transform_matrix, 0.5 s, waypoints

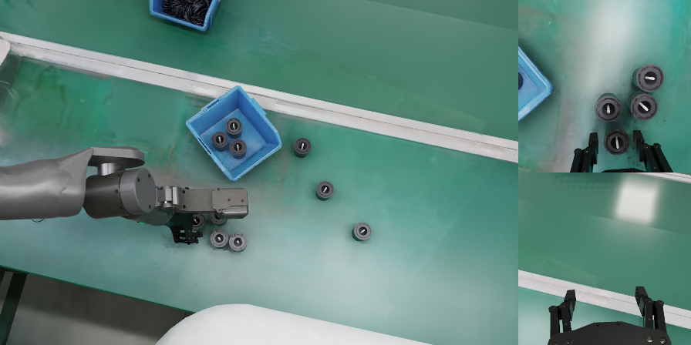R 460 -339 206, 77 19 -60, 26 -96 3, 72. L 243 182 34, 8 -27 -96, -96 -26 0, 44. Camera 126 45 903, 25 5 -97, 21 -98 0
right matrix: 0.576 0.261 0.775 0.460 0.179 -0.965 0.192 -0.339 0.798 0.028 -0.603 0.206; gripper: 0.072
left matrix: 0.252 -0.965 0.077 0.243 -0.927 -0.263 -0.267 0.182 0.277 -0.004 -0.961 0.034; gripper: 0.044

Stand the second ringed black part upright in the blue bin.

left matrix: 0.255 -0.964 0.074 0.242 -0.927 -0.265 -0.265 0.183 0.275 -0.001 -0.961 0.033; gripper: 0.024
